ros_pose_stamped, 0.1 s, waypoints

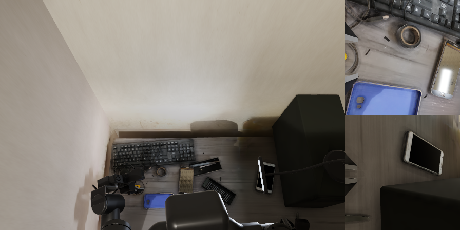R 61 -442 49, 67 -8 -74, -12 -99 0, 12. L 283 211 53, 9 -48 -87, -98 -19 0, 43. Camera 8 44 1336, 44 -2 -90, -7 -100 -2
right_pose: {position: {x: 0.0613, y: -0.4416, z: 0.0492}, orientation: {x: 0.931, y: -0.056, z: 0.361, w: 0.022}}
right_gripper: {position: 0.0119}
left_pose: {position: {x: 0.2828, y: 0.2108, z: 0.0532}, orientation: {x: 0.746, y: -0.617, z: 0.194, w: 0.158}}
left_gripper: {position: 0.0430}

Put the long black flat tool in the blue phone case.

right_pose: {position: {x: 0.0388, y: -0.4792, z: 0.0483}, orientation: {x: 0.925, y: -0.119, z: 0.358, w: 0.051}}
right_gripper: {position: 0.0421}
left_pose: {position: {x: 0.2826, y: 0.2110, z: 0.0530}, orientation: {x: 0.746, y: -0.616, z: 0.196, w: 0.159}}
left_gripper: {position: 0.0437}
